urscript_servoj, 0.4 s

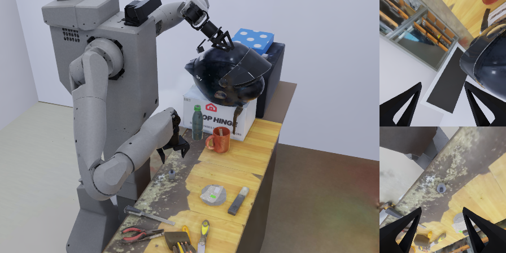R joints -36 -49 77 133 47 -36 92, 269 -76 121, 1 0 -100, 72 69 1, 89. L joints 77 77 -55 -149 -30 18 86, 415 223 535, 78 1 -62, -40 78 -49, 89. Camera 855 -1446 1308, -29 77 -56, 94 35 0
servoj([-0.6234, -0.8474, 1.3473, 2.3231, 0.8277, -0.6352, 1.6040]) # right
rq_move(2) # right
servoj([1.3513, 1.3509, -0.9600, -2.6083, -0.5256, 0.3105, 1.5052]) # left
rq_move(3) # left

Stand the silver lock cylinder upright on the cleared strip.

halt
